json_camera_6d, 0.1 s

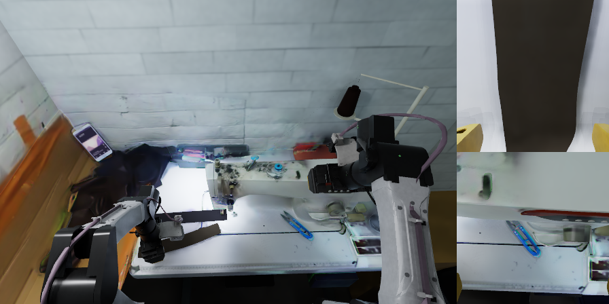R 275 77 624, -2 25 97, 100 -6 3, 94. L -240 313 806, 1 70 72, 30 68 -67, 69. Camera 821, -1 -68 -73
{"right": {"position": [0.275, 0.077, 0.624], "rotation": [-0.062, -0.967, 0.248, 0.998, -0.056, 0.031], "gripper": 0.094}, "left": {"position": [-0.240, 0.313, 0.806], "rotation": [0.954, -0.223, 0.200, 0.299, 0.683, -0.666], "gripper": 0.069}}

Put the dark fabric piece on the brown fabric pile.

{"right": {"position": [0.275, 0.077, 0.624], "rotation": [-0.062, -0.967, 0.248, 0.998, -0.056, 0.031], "gripper": 0.094}, "left": {"position": [-0.237, 0.321, 0.815], "rotation": [0.957, -0.212, 0.197, 0.289, 0.674, -0.680], "gripper": 0.070}}
